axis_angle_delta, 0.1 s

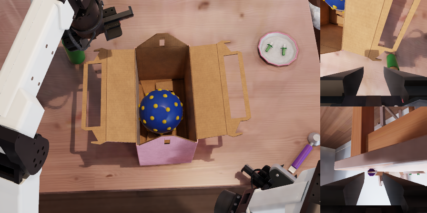R 180 -275 16, 63 -59 -51, 69 72 1, 34. L 437 140 208, 23 -3 -97, -26 96 -9, 37. Camera -2 29 885, 39 -2 -92, -4 -100 0

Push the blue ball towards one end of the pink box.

right position: 0.2 -0.7 0.8; rotation: -0.77 -0.63 0.15 3.1; gripper: 3.5
left position: -2.9 -2.5 0.3; rotation: 0.58 0.13 -0.80 3.3; gripper: 2.7
